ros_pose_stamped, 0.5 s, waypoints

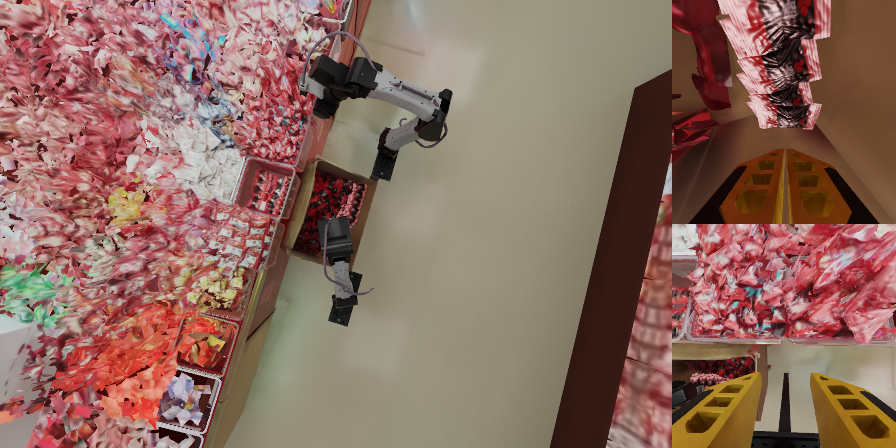R 276 -302 260, 49 2 -87, 3 -100 0, 40. L 95 163 -172, -2 34 -94, -100 0 2, 0. Camera 95 114 1182, 2 -7 -100, -96 -29 0
right_pose: {position: {x: 0.2764, y: -0.3023, z: 0.2603}, orientation: {x: -0.967, y: -0.012, z: -0.253, w: 0.005}}
right_gripper: {position: 0.0401}
left_pose: {position: {x: 0.0952, y: 0.1625, z: -0.1716}, orientation: {x: -0.696, y: 0.697, z: 0.128, w: 0.116}}
left_gripper: {position: 0.0000}

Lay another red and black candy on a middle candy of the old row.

right_pose: {position: {x: 0.2771, y: -0.3021, z: 0.2604}, orientation: {x: -0.967, y: -0.010, z: -0.255, w: 0.004}}
right_gripper: {position: 0.0395}
left_pose: {position: {x: 0.0946, y: 0.1785, z: -0.1838}, orientation: {x: -0.696, y: 0.694, z: 0.136, w: 0.125}}
